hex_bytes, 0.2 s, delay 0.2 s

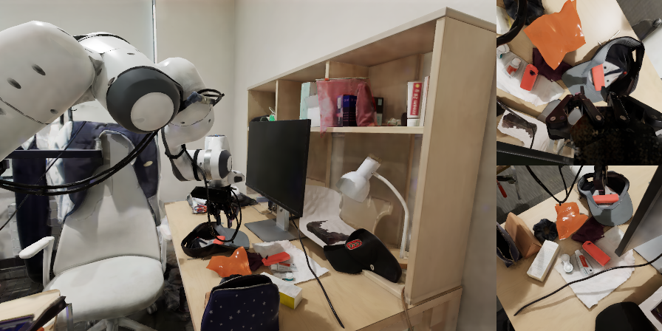R -86 357 891, 7 98 18, -90 -1 44, 45. Camera 469, 0 14 99, 100 -2 0

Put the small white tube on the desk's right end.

7FB6F57FD82081A8C87CA
